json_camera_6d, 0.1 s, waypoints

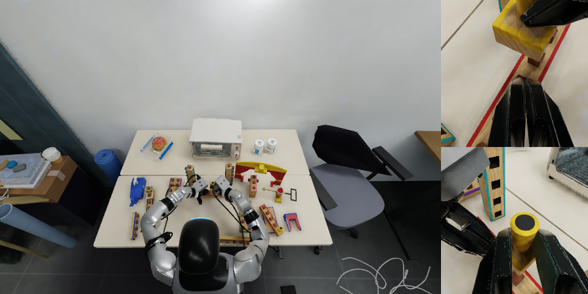R -37 193 1032, -71 -23 67, 64 -62 46, 16. L -67 236 1067, 68 12 73, 47 69 -55, 1. Camera 1030, 1 -63 -78
{"right": {"position": [-0.037, 0.193, 1.032], "rotation": [-0.304, -0.753, -0.583, 0.638, -0.616, 0.463], "gripper": 0.016}, "left": {"position": [-0.067, 0.236, 1.067], "rotation": [0.568, -0.713, -0.411, 0.469, 0.691, -0.550], "gripper": 0.001}}

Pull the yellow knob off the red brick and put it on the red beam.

{"right": {"position": [-0.031, 0.189, 1.027], "rotation": [-0.291, -0.750, -0.594, 0.659, -0.608, 0.443], "gripper": 0.001}, "left": {"position": [-0.078, 0.251, 1.070], "rotation": [0.605, -0.726, -0.328, 0.481, 0.661, -0.576], "gripper": 0.001}}
